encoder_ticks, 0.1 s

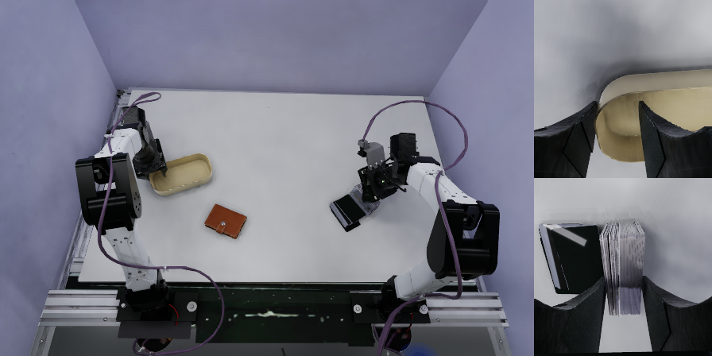R joints -2 92 58 -37 -16 -27, 318 -282 56, 33 28 -90, 48 -87 -9, 34. L joints 11 114 80 -40 1 -10, 392 373 26, 28 4 -96, 34 -94 7, 40. Camera -165 54 957, 51 -3 -86, 1 -100 4
2021,3092,2710,1631,1861,1744,34,2176,3344,2954,1596,2061,1939,40

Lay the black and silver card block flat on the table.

2005,3120,2724,1609,1825,1729,0,2174,3325,2971,1562,2057,1936,44
